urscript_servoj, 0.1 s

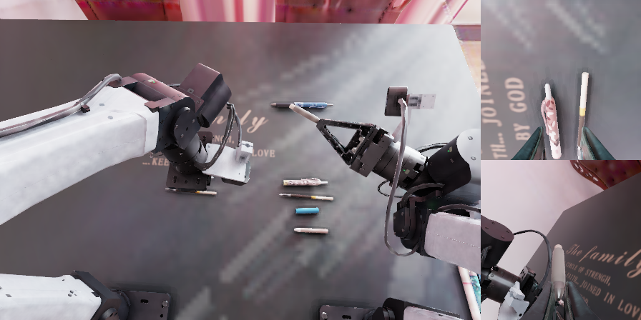R joints -9 85 16 68 -67 47, 301 -122 174, 53 85 -1, 55 -36 -75, 9. L joints -29 92 59 -53 -1 63, 249 97 63, 7 -3 -100, -100 3 -7, 26. Camera 59 -11 557, 41 6 -91, 7 -100 -3
servoj([-0.1589, 1.4851, 0.2750, 1.1868, -1.1710, 0.8271]) # right
rq_move(231) # right
servoj([-0.5027, 1.6000, 1.0250, -0.9261, -0.0102, 1.0973]) # left
rq_move(188) # left

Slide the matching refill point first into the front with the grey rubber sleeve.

rq_move(255) # right
servoj([-0.5124, 1.6112, 1.0268, -0.9880, -0.0079, 1.0862]) # left
rq_move(186) # left
